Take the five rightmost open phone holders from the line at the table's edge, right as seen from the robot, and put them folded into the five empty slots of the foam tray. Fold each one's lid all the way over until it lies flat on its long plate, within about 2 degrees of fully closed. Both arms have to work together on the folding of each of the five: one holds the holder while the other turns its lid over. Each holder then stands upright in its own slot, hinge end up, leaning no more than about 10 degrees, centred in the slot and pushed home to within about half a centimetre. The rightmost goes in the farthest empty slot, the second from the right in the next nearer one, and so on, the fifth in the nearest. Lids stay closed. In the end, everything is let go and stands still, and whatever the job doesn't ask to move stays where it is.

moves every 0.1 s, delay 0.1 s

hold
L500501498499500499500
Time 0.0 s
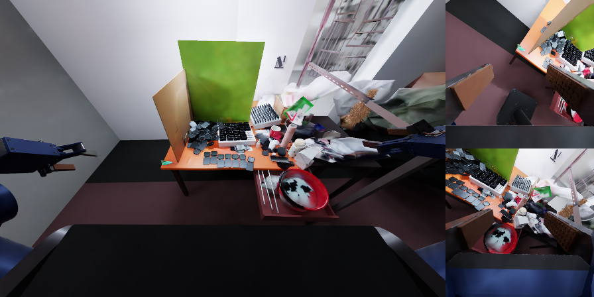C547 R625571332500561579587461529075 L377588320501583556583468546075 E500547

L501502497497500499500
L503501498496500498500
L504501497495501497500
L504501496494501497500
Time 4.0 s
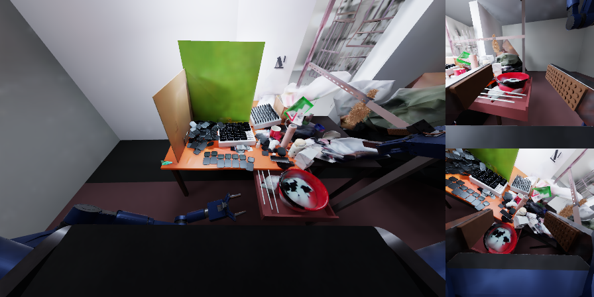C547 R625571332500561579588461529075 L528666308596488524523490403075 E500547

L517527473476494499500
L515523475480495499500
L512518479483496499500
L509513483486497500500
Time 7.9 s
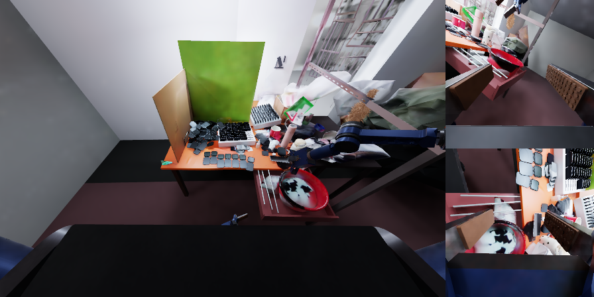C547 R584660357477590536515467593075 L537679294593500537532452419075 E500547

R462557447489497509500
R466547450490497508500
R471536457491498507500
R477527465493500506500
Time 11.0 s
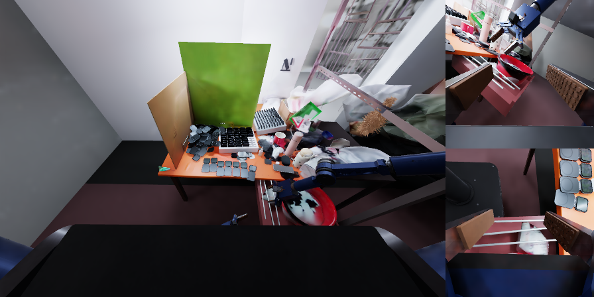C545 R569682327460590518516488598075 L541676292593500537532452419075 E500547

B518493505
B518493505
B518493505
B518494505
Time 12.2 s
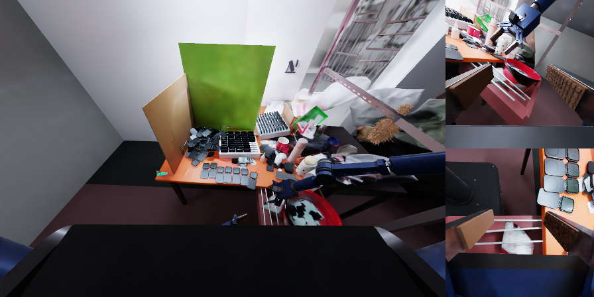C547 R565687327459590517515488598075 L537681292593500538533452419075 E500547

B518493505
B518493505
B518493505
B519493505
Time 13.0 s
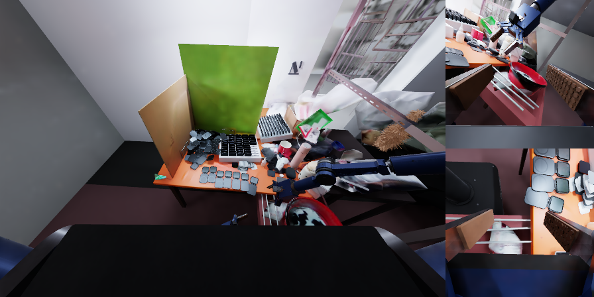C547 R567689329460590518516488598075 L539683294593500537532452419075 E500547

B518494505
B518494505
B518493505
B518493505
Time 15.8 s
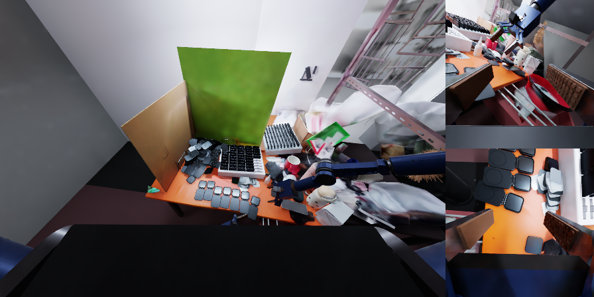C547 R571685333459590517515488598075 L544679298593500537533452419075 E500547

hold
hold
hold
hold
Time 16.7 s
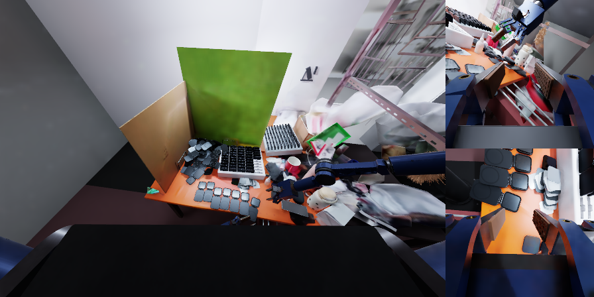C546 R565685327460590518517488598028 L537683293594500535529446421031 E500547

R500501499499500500472 L501512499496501499500
R499501500500500500488 L501513499495501499500
L501513499494501498500
R499501500 L502512498495502498500
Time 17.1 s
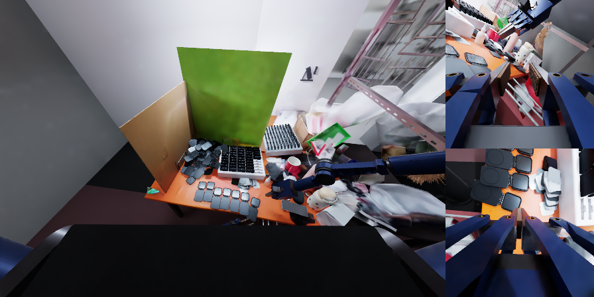C546 R565685327460590517517488598000 L536689293594501534527439426029 E500547

R499501499 L502513498496502499500
R499502500 L500514499495501499500
R499501500 L500515500494501498500
L502511499495501498500
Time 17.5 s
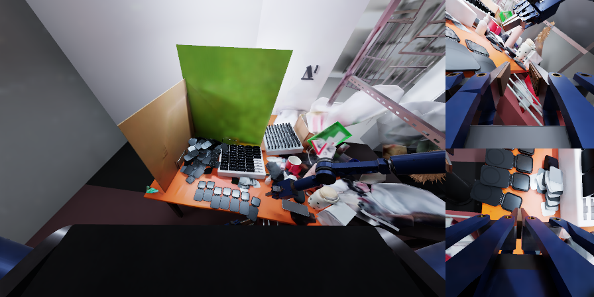C547 R565684326459590516514489598000 L538692291594501533525432431029 E500547

R498500500 L500514499495501498500
L501514499495501498500
L500516500495501498500
L500513500495501498500
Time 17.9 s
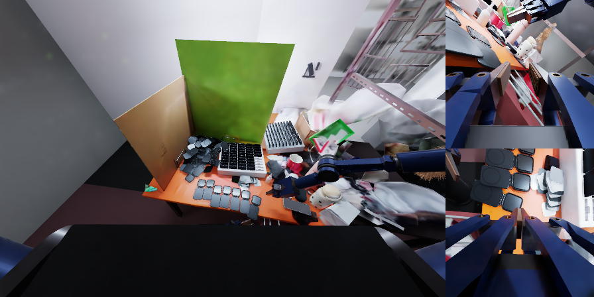C547 R565678326460590517516489598000 L539692291595501531522426436029 E500547

R499499500 L500514500495501499500
R499497499 L500515499494501499500
R499497499 L500515499494501498500
R499497500 L500514500495501498500
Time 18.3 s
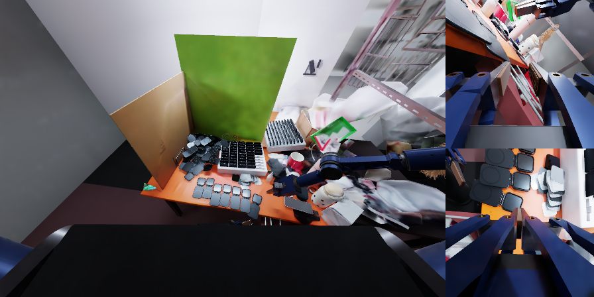C547 R569675326460590516515489598000 L543693290595501530519420443029 E500547

R499497500 L500514500495502498500
R499496499 L500514499495502498500
R499496499 L500515500495501499500
R499496499 L500514500495501499500
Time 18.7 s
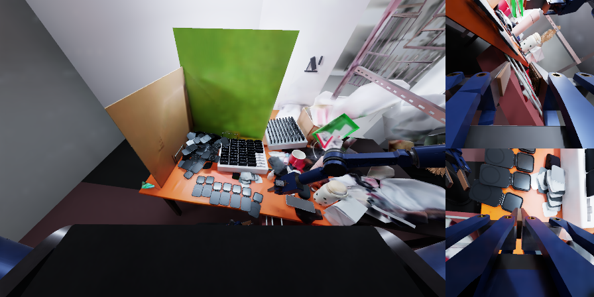C547 R568670328460590517516489598000 L542694293596501528515415449029 E500547

R499496499 L500514500495501498500
R499497499 L500515499494501498500
R499497499 L500515499494501498500
R499495499 L500513500495501498500
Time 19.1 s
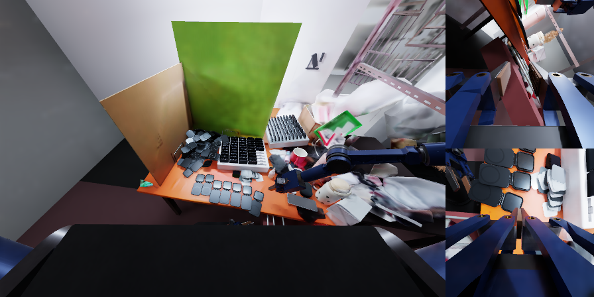C547 R566664320460590517516489598000 L540693284597501525512410457029 E500547

R499495499 L500508500
R499495499 L500507500498501500500
R499495498 L500509500497501499500
R499496499 L500510500497500498500
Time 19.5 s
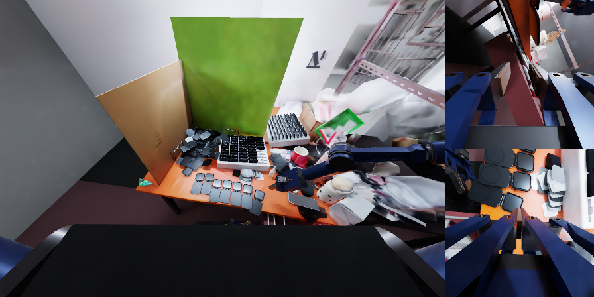C547 R565662322460590516515489598000 L540695287597501525511408461029 E500547

L500510499496501499500
R499498499 L500509500497501499500
R499496499 L500507500498500499500
R500497500 L501507499498500500500
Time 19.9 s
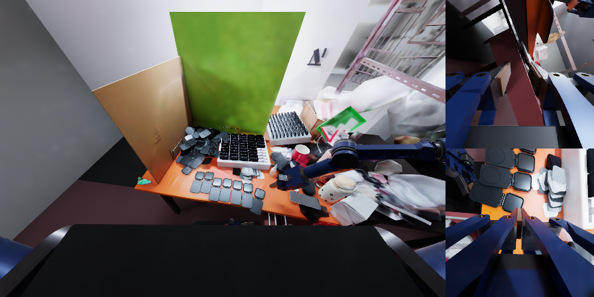C547 R565657329460590517515489598000 L539692293597500524509407466029 E500547

R500497499 L501505500498501499500
R499497499 L500505500498501498500
R499498500 L500506500
R500498500 L501504500498500499500
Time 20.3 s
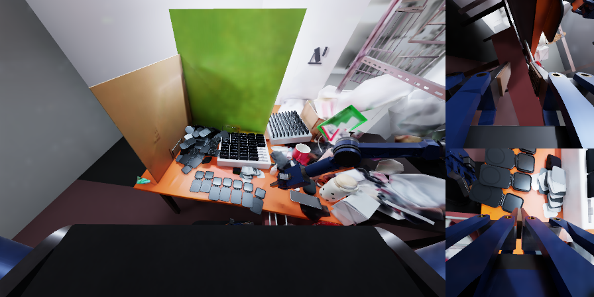C546 R562652326460590517516489598000 L537690291597500523508406468029 E500547

L500505499
R500497499 L500504499
R500498500 L500504500499501500500
L500503500498501499500
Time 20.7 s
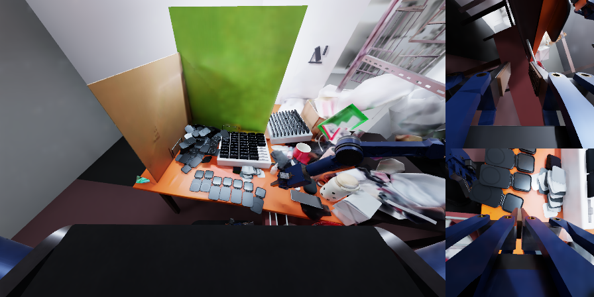C547 R563654325460590516515489598000 L538693289597500524507405471029 E500547

L500503500
R500499500 L500503500
R499499499 L501502500499500500500
L501503500
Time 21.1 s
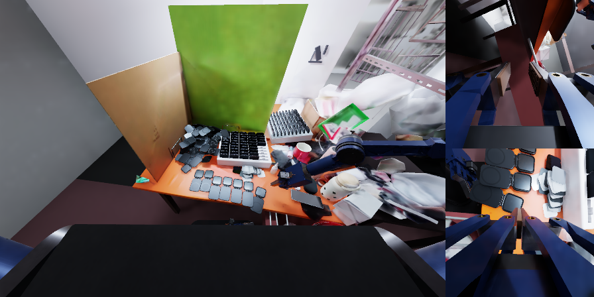C547 R563653325460590516515489598000 L538694289597500523507404472029 E500547

L500503500499500499500
L500503500
L500503500499500499500
L500503500
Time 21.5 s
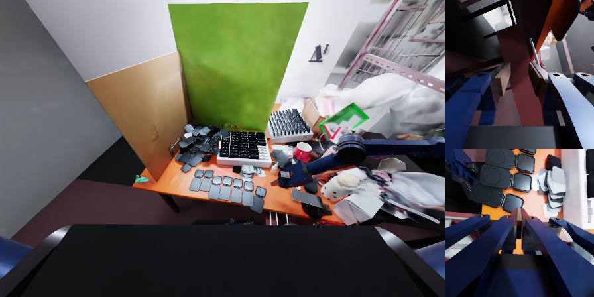C547 R564649327460590516515489598000 L539690291597500523506404473029 E500547

L500503500499501499500
L500503500
L500502500
hold
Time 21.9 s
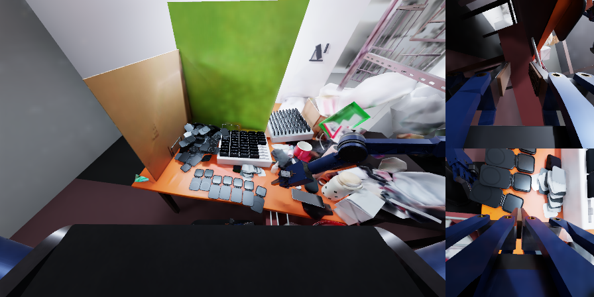C547 R564647327460590516515489598000 L539690291597499523505403474029 E500547

hold
hold
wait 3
L502494503496499499500
L500478500492500498500
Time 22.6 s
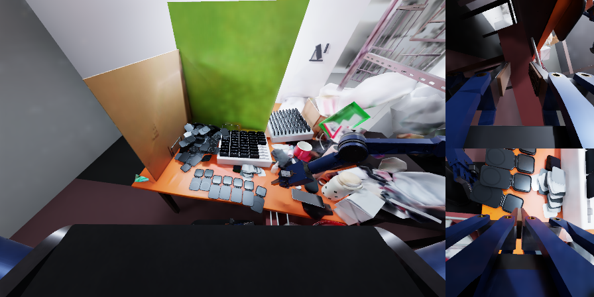C547 R564647327460590517515488598000 L539689292597499523505403477029 E500547

L499479498495501499500
L495460498489501497500
L502452507485500496500
L509452514485500496500
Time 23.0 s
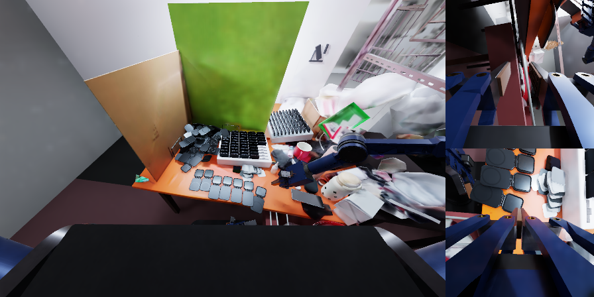C547 R564648327460590516514489598000 L541675292597499522501400493029 E500547

L506474510492500499500
L501493503
hold
hold
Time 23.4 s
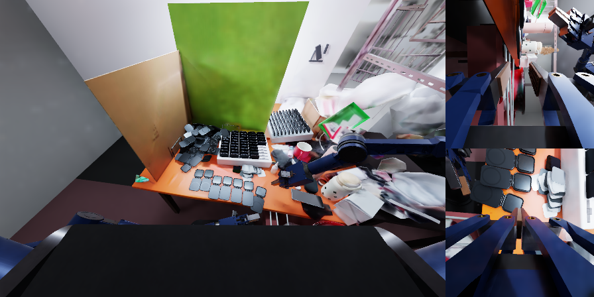C547 R564648327460590516515489598000 L543669294597500522500400500029 E500547

hold
R499504503500502499500
R496515510500504499500
R490526516500505499500
R484533518500506500500
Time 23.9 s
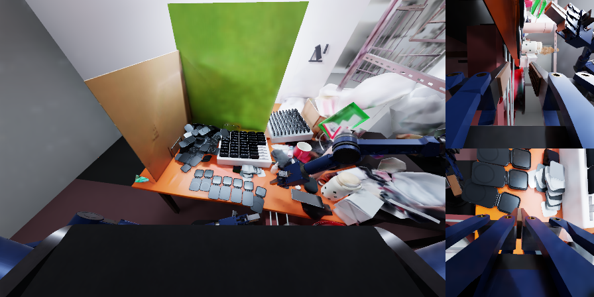C547 R563654332462591519521488597000 L543669294597500522500400500029 E500547

R478534517500505501500
R479529512500505501500
R485518506500503501500
R492506501
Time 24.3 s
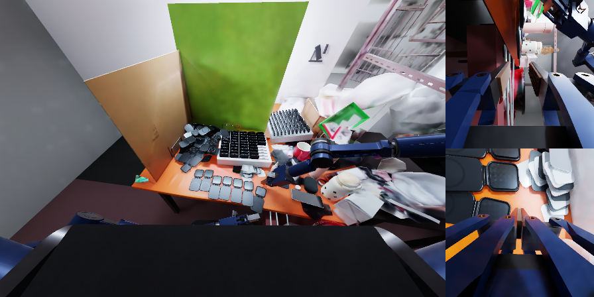C547 R555666338463590522528488595000 L543669294597500522500400500029 E500547

R498501500
hold
hold
hold
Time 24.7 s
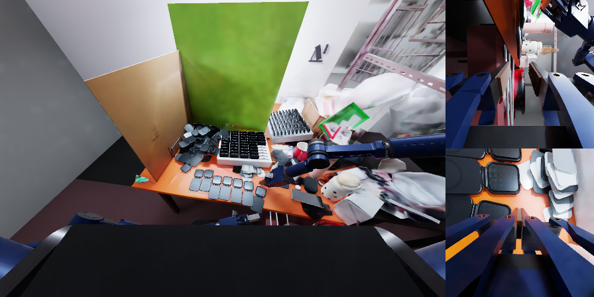C547 R555667338463590522528488595000 L543669294597500522500400500029 E500547

R500500500
R499501500
R500502500
R500502500
R500502500
R499502500
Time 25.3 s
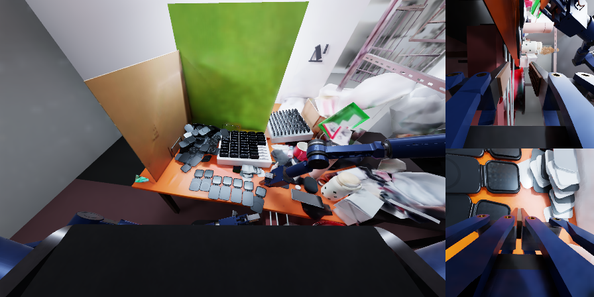C547 R555667338463590522528488595000 L543669294597500522500400500029 E500547

R499502499
R500502499
hold
R500501500
